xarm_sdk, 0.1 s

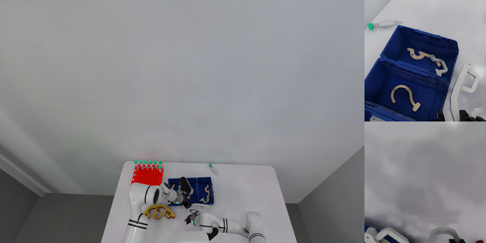R 313 4 73, 36 23 -90, -54 84 -1, 6. L 386 8 111, 16 -40 -90, -92 -40 1, 28. Camera -58 28 1317, 68 1 -73, -1 -100 -2
right.set_servo_cartesian([313.2, 4.1, 72.9, -179.4, 25.3, -146.8])
right.set_gripper_position(80)
left.set_servo_cartesian([385.8, 7.6, 111.1, 179.4, -25.3, -66.5])
left.set_gripper_position(380)

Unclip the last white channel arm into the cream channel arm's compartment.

right.set_servo_cartesian([313.3, 3.6, 72.8, -179.5, 25.3, -147.0])
right.set_gripper_position(0)
left.set_servo_cartesian([383.3, 1.2, 108.1, 179.2, -25.7, -69.3])
left.set_gripper_position(406)
